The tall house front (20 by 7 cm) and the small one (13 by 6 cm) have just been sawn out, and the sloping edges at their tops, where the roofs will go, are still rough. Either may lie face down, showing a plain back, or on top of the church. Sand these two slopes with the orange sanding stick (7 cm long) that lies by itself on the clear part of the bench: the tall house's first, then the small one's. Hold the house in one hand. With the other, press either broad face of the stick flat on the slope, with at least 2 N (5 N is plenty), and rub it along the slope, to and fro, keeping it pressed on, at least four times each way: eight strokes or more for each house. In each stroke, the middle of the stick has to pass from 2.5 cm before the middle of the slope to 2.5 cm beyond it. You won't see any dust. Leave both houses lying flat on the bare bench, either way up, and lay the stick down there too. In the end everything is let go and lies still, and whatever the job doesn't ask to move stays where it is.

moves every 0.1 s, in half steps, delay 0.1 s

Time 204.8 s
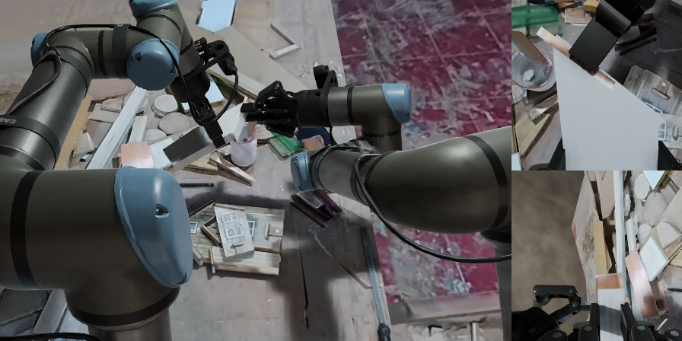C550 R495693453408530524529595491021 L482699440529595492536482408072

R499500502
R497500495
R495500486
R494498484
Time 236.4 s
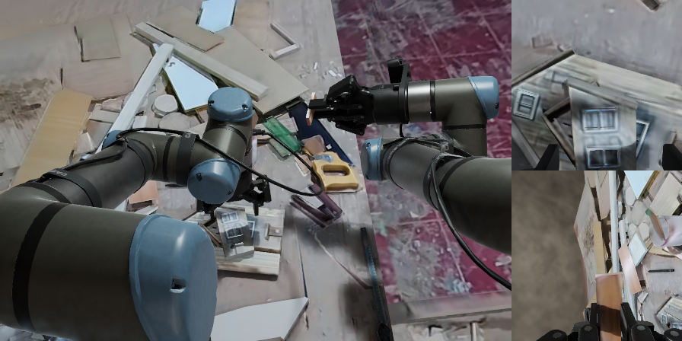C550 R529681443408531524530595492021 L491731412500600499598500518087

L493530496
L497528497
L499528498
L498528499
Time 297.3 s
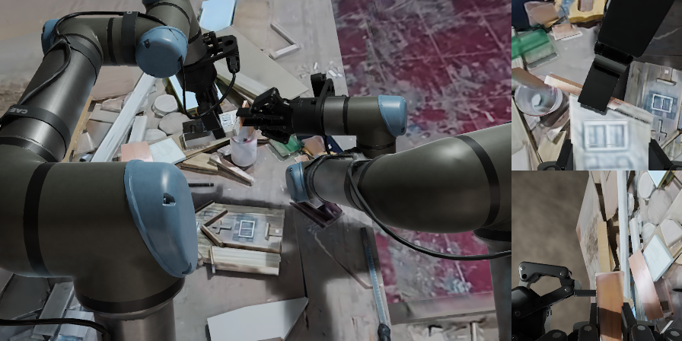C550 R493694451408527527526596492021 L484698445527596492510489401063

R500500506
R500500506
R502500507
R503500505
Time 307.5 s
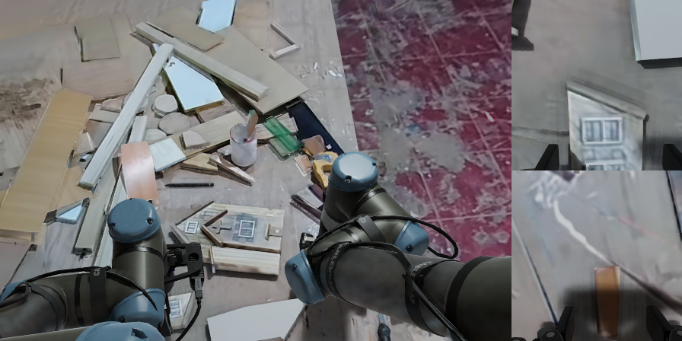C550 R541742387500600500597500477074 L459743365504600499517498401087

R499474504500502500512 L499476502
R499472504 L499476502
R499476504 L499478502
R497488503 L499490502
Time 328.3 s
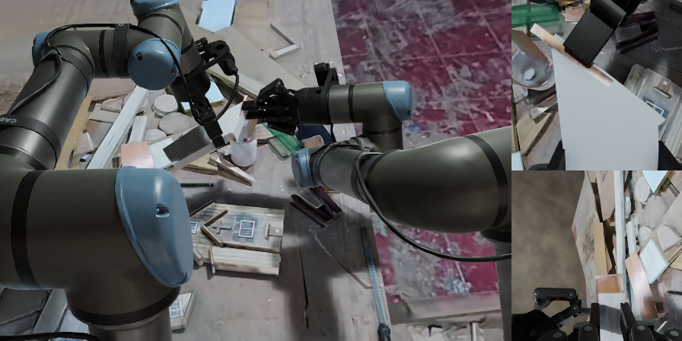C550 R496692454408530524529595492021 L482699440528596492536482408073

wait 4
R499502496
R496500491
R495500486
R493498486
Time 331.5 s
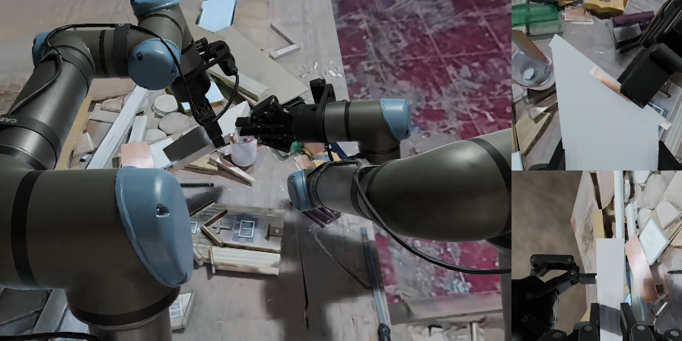C550 R493693442408530524529595492021 L482699440528596492536482408073

R494498490
R494498490
R494498490
R494496492
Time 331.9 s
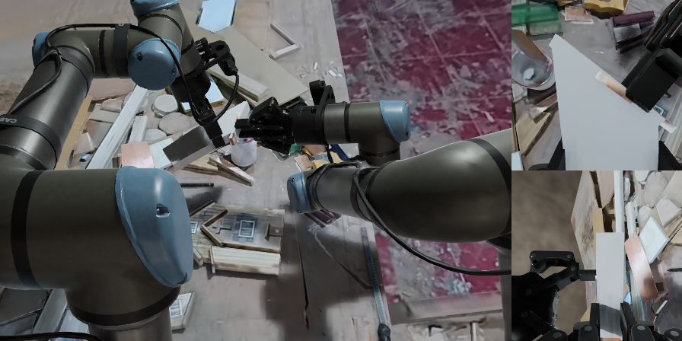C550 R493693441408530524529595492021 L482699440528596492536482408073

R494496490
R494498490
R496498491
R495498495
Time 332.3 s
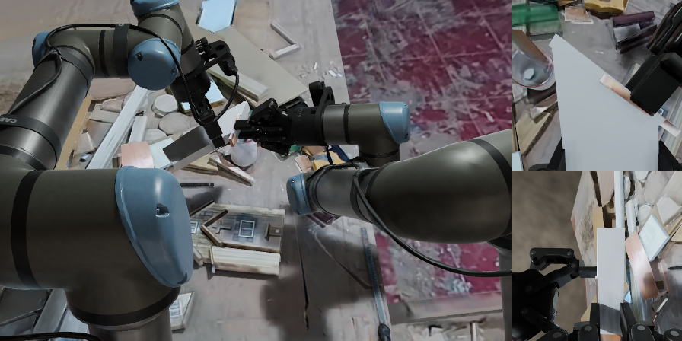C550 R493693440408530524529595492021 L482699440528596492536482408073

R495498495
R497498497
R497498497
R497498497
R497498497
R497498497
R497498497
R497498497
R497498497
R497498497
R497498497
R497498497
R498498499499500502490
R499498504
R500498506
R502500509
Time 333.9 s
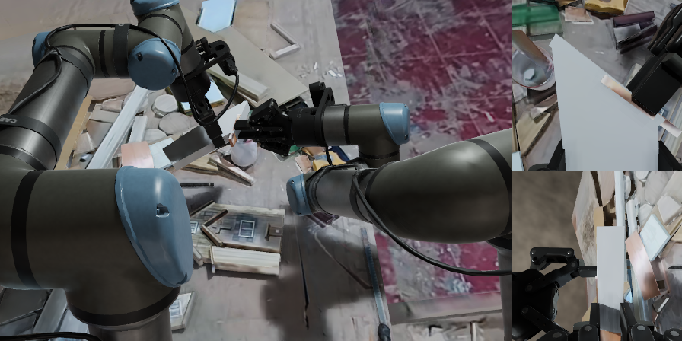C550 R493692440408530524528596491020 L482699440528596492536482408073

R501502511
R503502511
R503502511
R503502511
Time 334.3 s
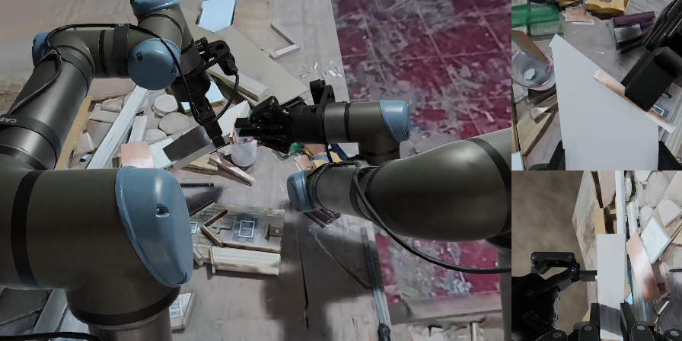C550 R493693442408530524528596492020 L482699440528596492536482408073

R501502511
R501500511
R501500511
R501500511
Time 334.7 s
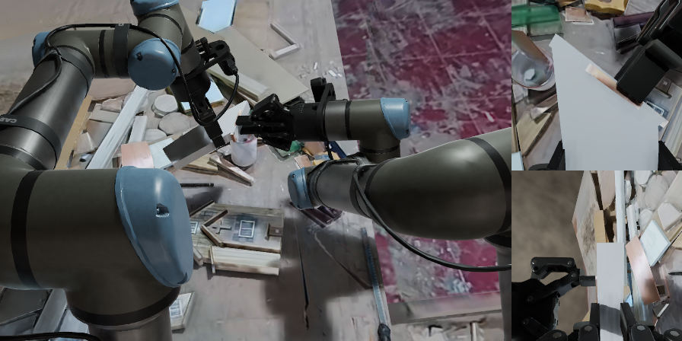C550 R493692444408530524528596492020 L482699440528596492536482408073

R501502511
R503502511
R503502511
R503502511
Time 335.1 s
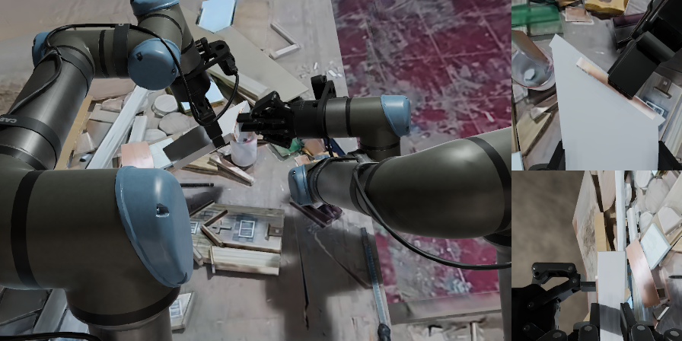C550 R494693446408530524528596492020 L482699440528596492536482408073

R501502511
R501502511
R501502511
R501502511
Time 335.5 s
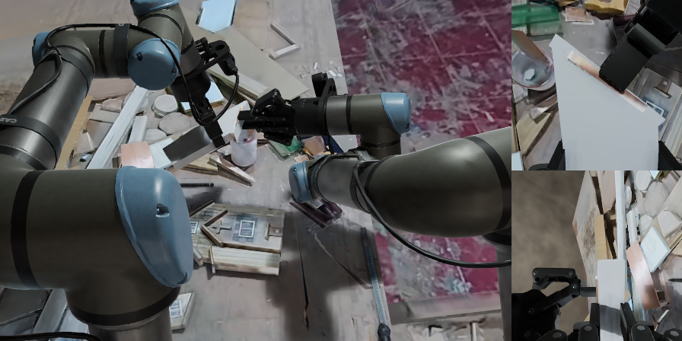C550 R494693447408529524528596492020 L482699440528596492536482408073

R503502511
R503502511
R503502511
R501502511
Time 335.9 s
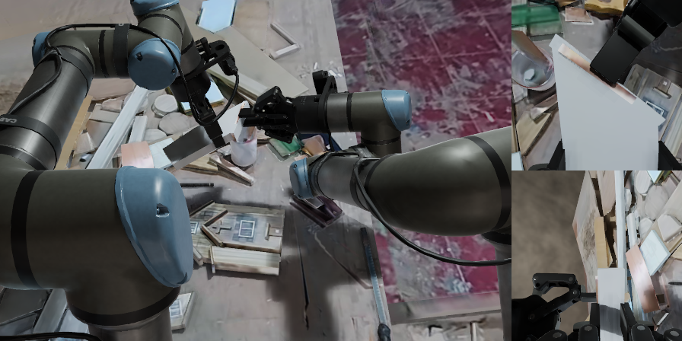C550 R495693449408529524528596492020 L482699440528596492536482408073

R501502511
R501502511
R502502509
R502502509
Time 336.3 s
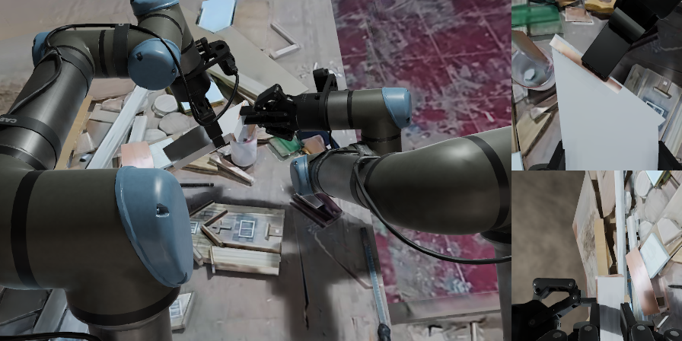C550 R495693451408529524528596492020 L482699440528596492536482408073

R500502508
R500500508
R500500506
R500502506
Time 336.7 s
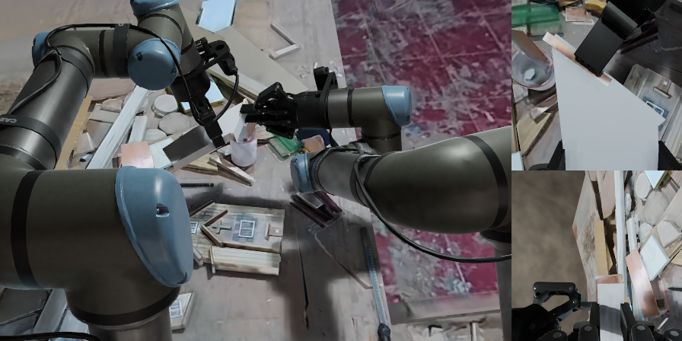C550 R495693452408530524528596492021 L482699440528596492536482408073

R500502506
R500502506
R500502506
R500502506
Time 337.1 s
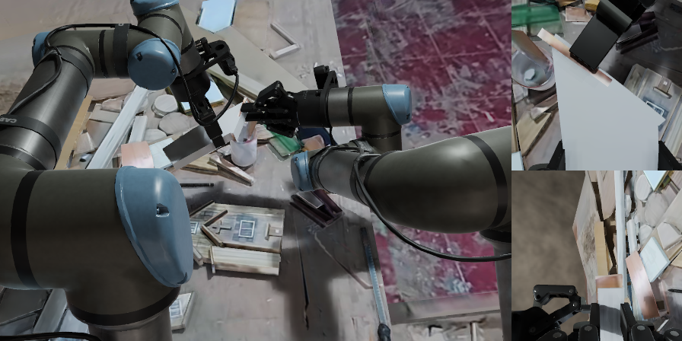C550 R496693453408529524528596492020 L482699440528596492536482408073

R500502506
R500502506
R500502506
R501500504
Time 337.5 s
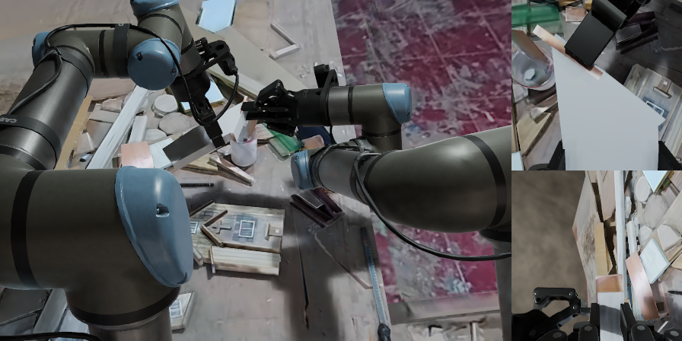C550 R496693454408529524528596492020 L482699440528596492536482408073

hold
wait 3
R499500498
R496500493
R495498488
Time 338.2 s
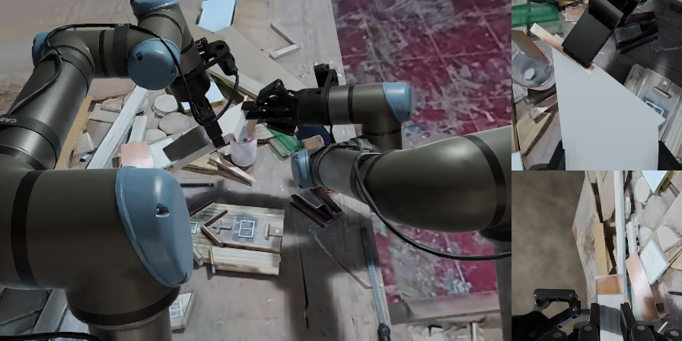C550 R496693454408530524528596492020 L482699440528596492536482408073

R494498484
R492496483
R492498483
R492496485
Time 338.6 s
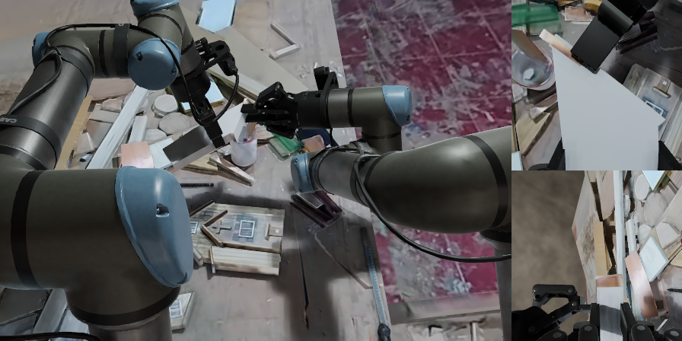C550 R495693452408530525528595491020 L482699440528596492536482408073

R492498483
R492498483
R492498483
R492498483
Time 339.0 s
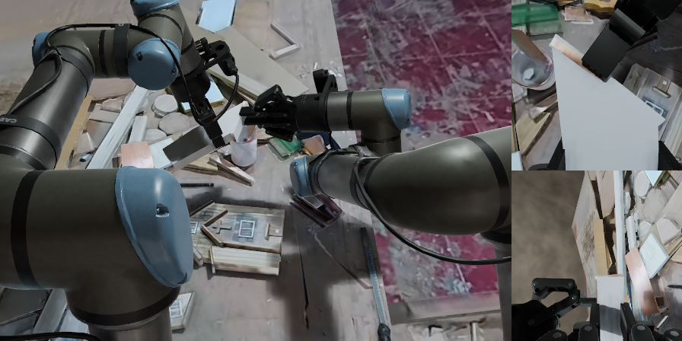C550 R495693450408530525528595492021 L482699440528596492536482408073

R492496483
R492498483
R492496483
R492498483
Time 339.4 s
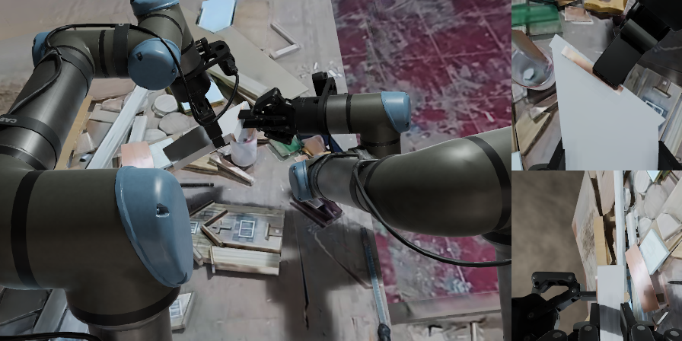C550 R494693447408530525528595492021 L482699440528596492536482408073

R492498483
R492498483
R492498483
R494498484
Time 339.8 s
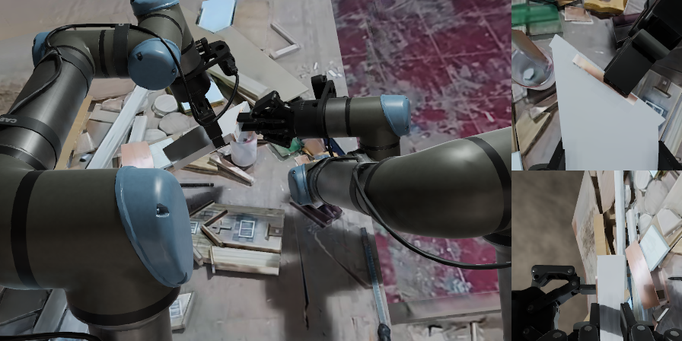C550 R494693445408530525528595492021 L482699440528596492536482408073

R493498486
R493498488
R495498488
R495498488
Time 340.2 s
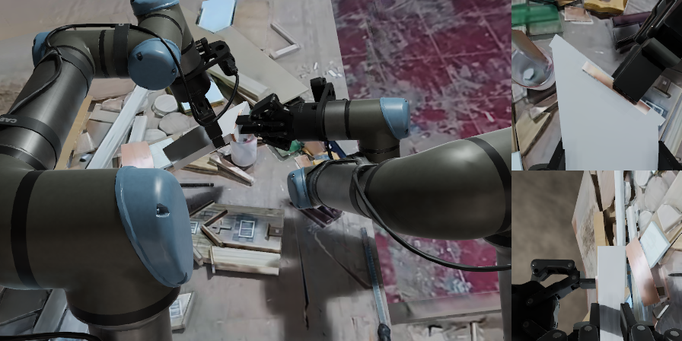C550 R493693443408530525528595492021 L482699440528596492536482408073

R495498488
R494498490
R494498490
R494498490
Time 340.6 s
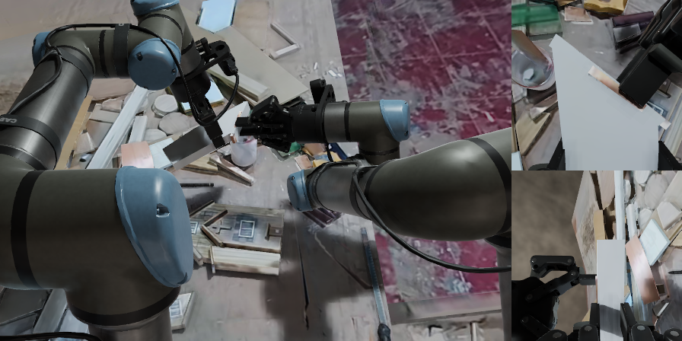C550 R493693442408530525528595492021 L482699440528596492536482408073

R494498490
R494498492
R494498492
R494498490
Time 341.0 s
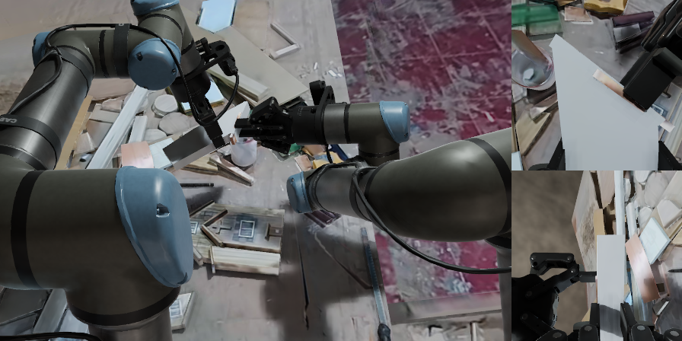C550 R493693441408530525528595492021 L482699440528596492536482408073

R495496488
R494496490
R494496490
R496498493
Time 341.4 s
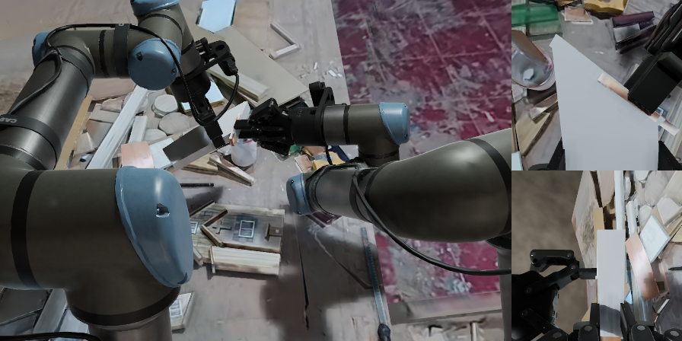C550 R492693440408530525529595491021 L482699440528596492536482408073

R495498495
R497498497
R497498497
R497498497
R497498497
R497498497
R497498497
R497498497
R497498497
R497498497
R497498497
R497498497
R497498497
R498498499
R499500504499500502490
R500500506
R502502509
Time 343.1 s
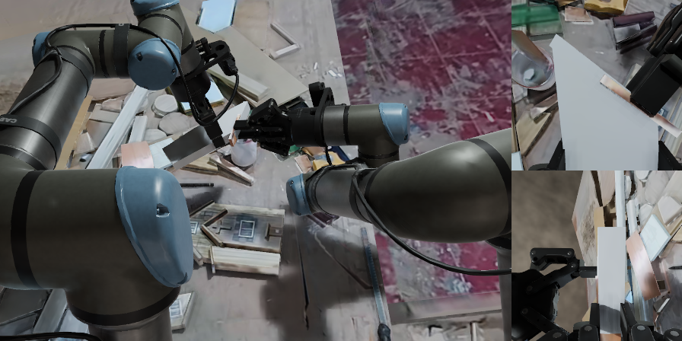C550 R492693440407529524528596491021 L482699440528596492536482408073

R503502511
R503502511
R501502511
R501502511
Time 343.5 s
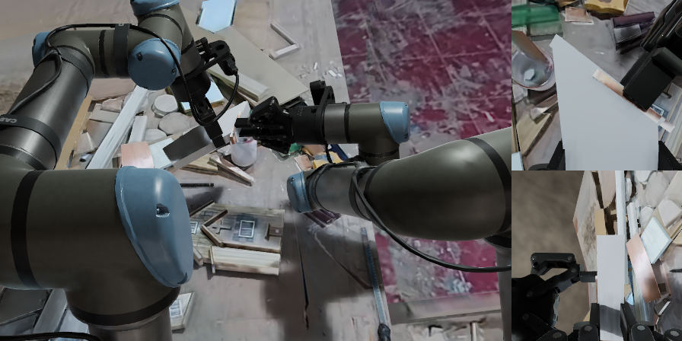C550 R493693442407529524528596491021 L482699440528596492536482408073

R501500511
R503500511
R501500511
R501502511
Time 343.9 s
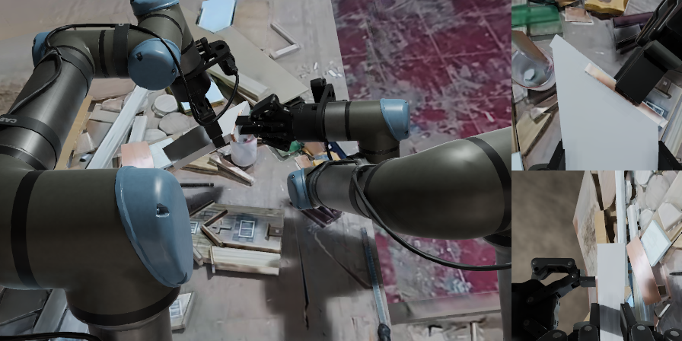C550 R493693444407529525528596491021 L482699440529596492536482408073

R501502511
R503502511
R503502511
R501502511
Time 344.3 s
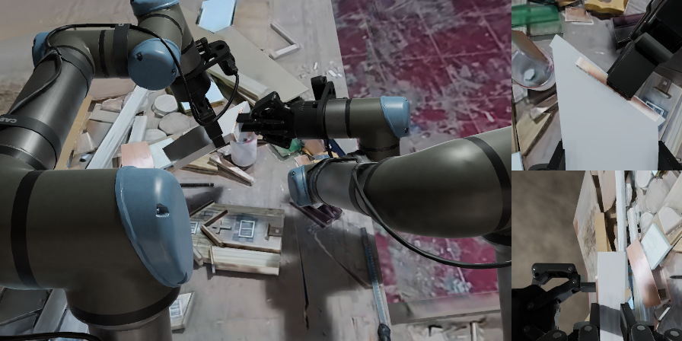C550 R494693446407529525528596491021 L482699440528596492536482408073

R501502511
R501502511
R503502511
R503502511
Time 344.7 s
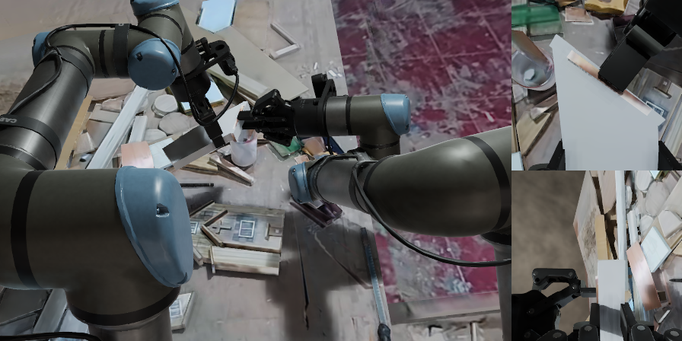C550 R494693447407529525528596491021 L482699440528596492536482408073

R503502511
R501502511
R501502511
R501502511
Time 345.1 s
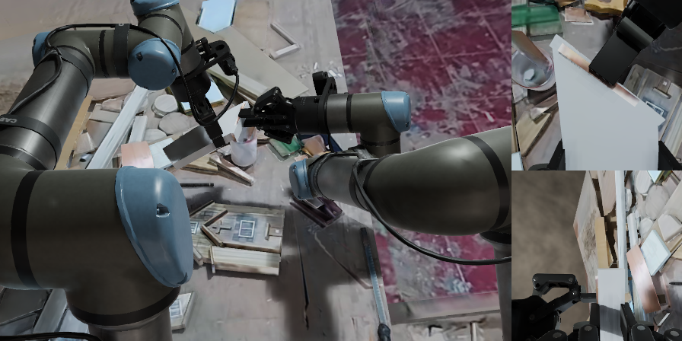C550 R495693449407529524528596491021 L482699440528596492536482408073

R501502511
R501502511
R502502509
R502502509
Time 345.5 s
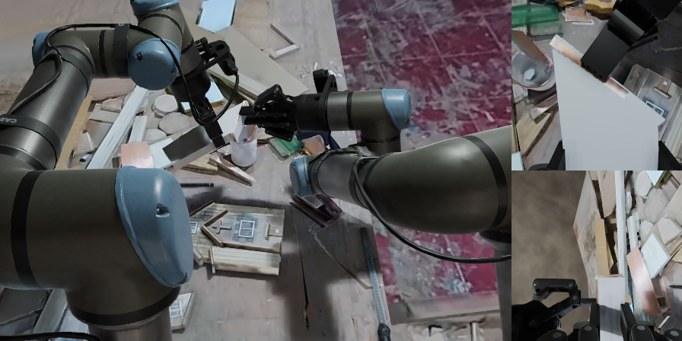C550 R495693451407529525528596491021 L482699440528596492536482408073

R502502509
R500502508
R500502506
R500502506
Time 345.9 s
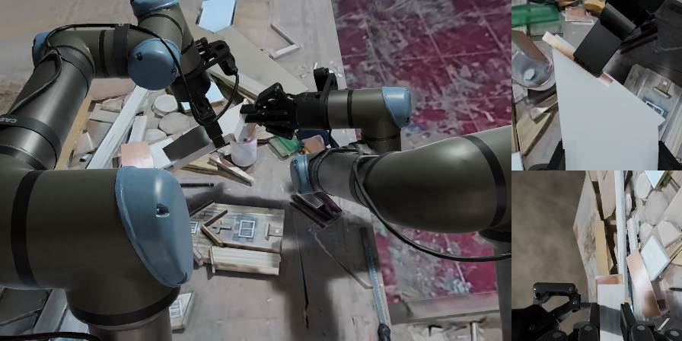C550 R495693452407529525528596491021 L482699440528596492536482408073

R500500506
R500500506
R500500506
R500502506
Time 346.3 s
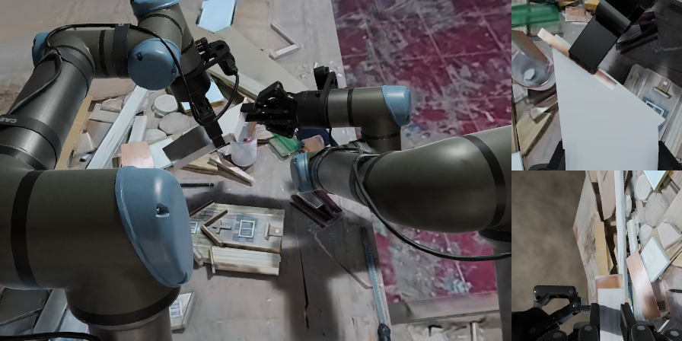C550 R495693453407529525528596491021 L482699440528596492536482408073

R500502506
R500502506
R500502506
R501502504
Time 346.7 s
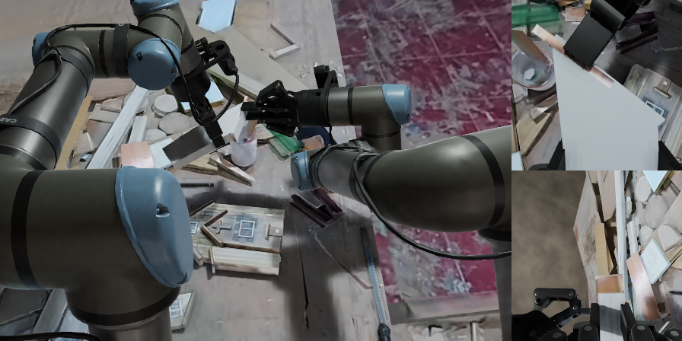C550 R496693454407529525528596491021 L482699440528596492536482408073

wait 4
R497500495
R496500493
R495500488
R493498486
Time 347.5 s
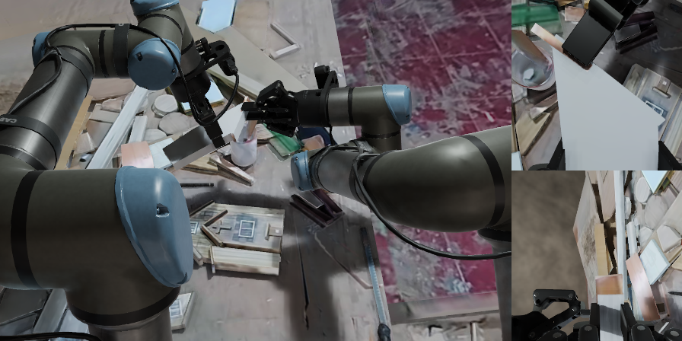C550 R496693454408529525528596491021 L482699440528596492536482408073

R492498483
R492496483
R492496483
R492496483
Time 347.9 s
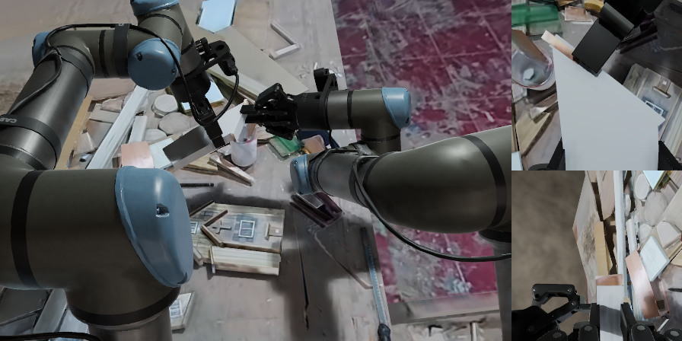C550 R495693451408529525528596491021 L482699440528596492536482408073

R492498483
R492498483
R492498483
R492498483
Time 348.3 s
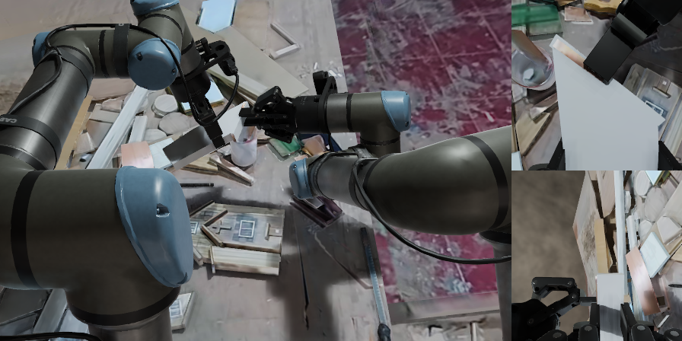C550 R495693449408529525528596491021 L482699440528596492536482408073

R492498483
R492498483
R492498483
R492496483
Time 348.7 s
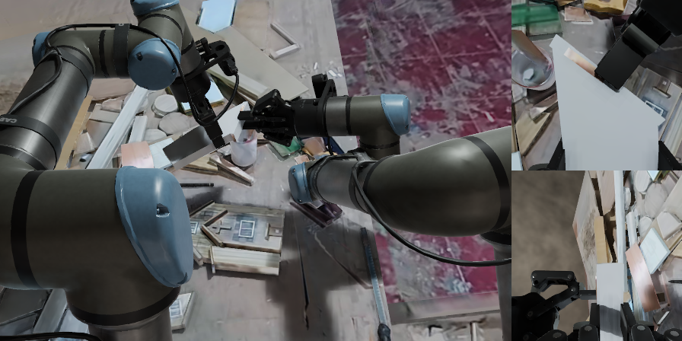C550 R494693447408529525528596491021 L482699440528596492536482408073

R492496483
R492496483
R492498483
R493498486
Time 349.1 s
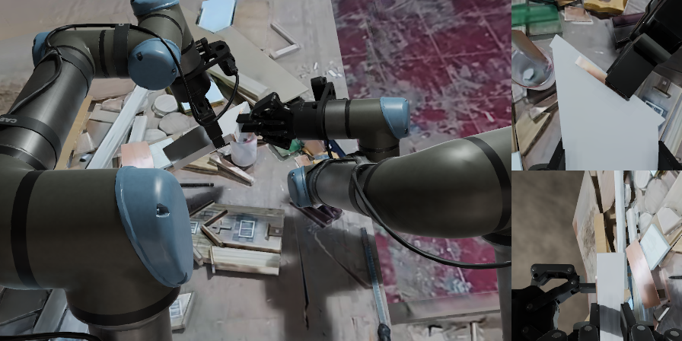C550 R493693445408529525528596491021 L482699440528596492536482408073

R493498488
R493498488
R493498488
R495496488
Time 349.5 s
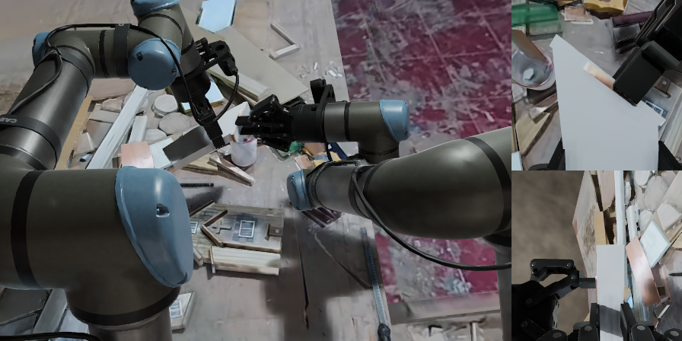C550 R493693443408529525528596491021 L482699440528596492536482408073

R494496490
R494496490
R494498490
R494498490
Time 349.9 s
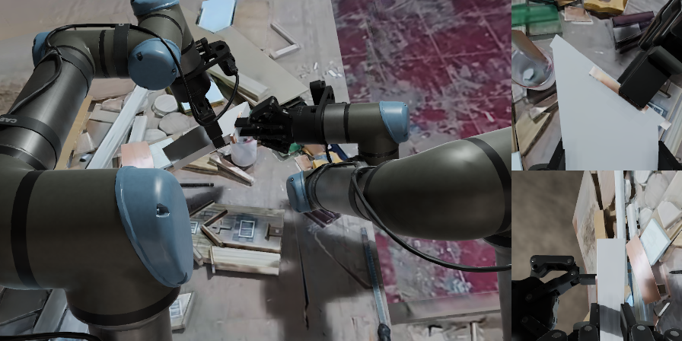C550 R493693442408529525528596491021 L482699440528596492535482408073

R494498490
R494498490
R494498490
R494498490
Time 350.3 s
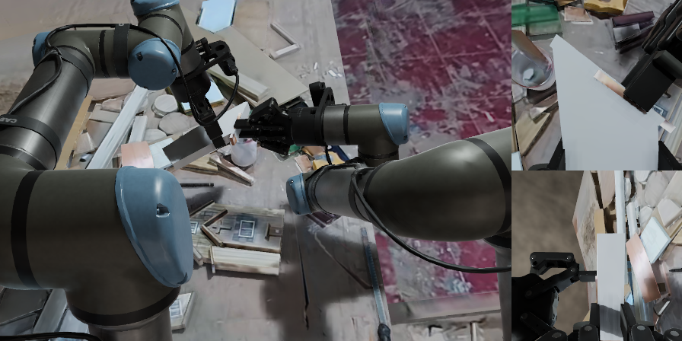C550 R492693441408529525528596491021 L482699440528596492535482408073

R494498490
R494498490
R496498493
R495496495
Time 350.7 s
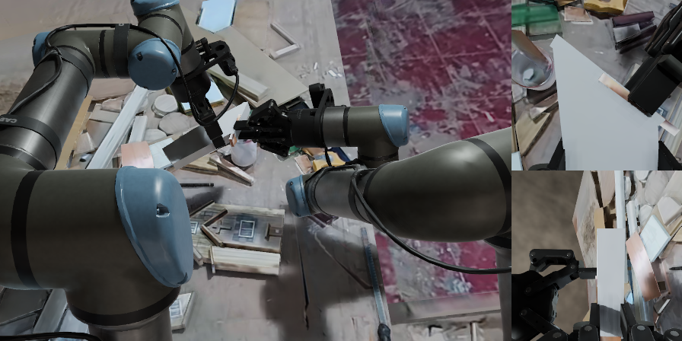C550 R492693440408529525528596491021 L482699440528596492535482408073

R495496497
R495496497
R495498497
R495498497
R497498497
R497496497
R497496497
R497498497
R497498497
R497498497
R497498497
R497498497
R498498499
R499498504499500502490
R500500506
R500500508
R501502511
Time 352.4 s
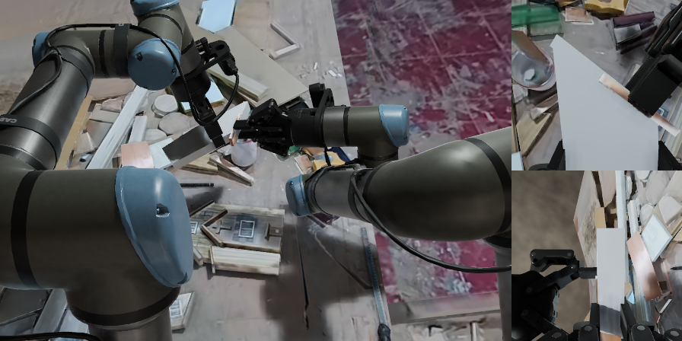C550 R492693441407528525527596491021 L482699440528596492535482408073

R501502511
R500500500
R500500500
R499502481 L501498496
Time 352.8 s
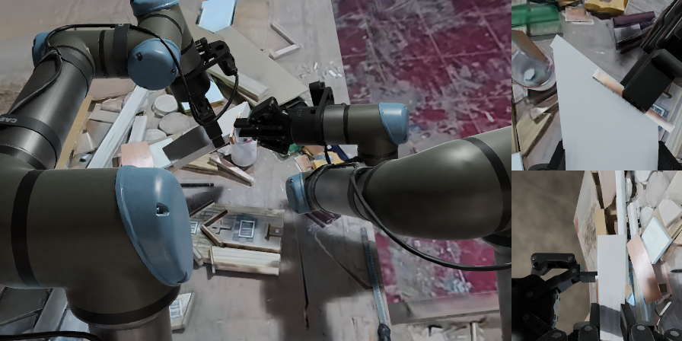C550 R493693442407528525527596491021 L482700440529595492535482408073

R496498482
R498496491
R499496498
hold
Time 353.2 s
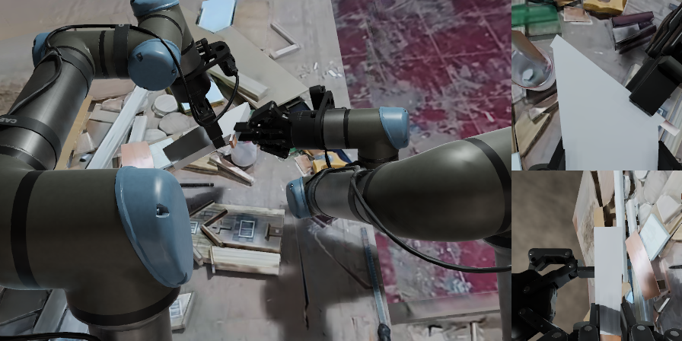C550 R492693440407529525527596491021 L482699440528596492535482408073

R498496499
R498496501
R498496501
R498496501
R498496501
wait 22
R499498504
R500498506
R501498511
R503500511
R503502513
R503502513
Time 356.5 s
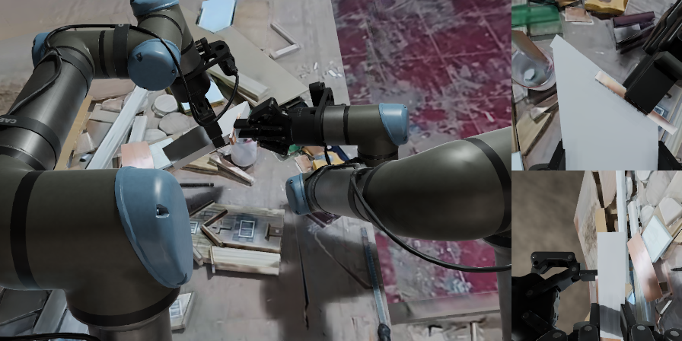C550 R492693441407528525527596491021 L482699440528596492536482408072

R503502513
R503502511
R503502511
R503502513
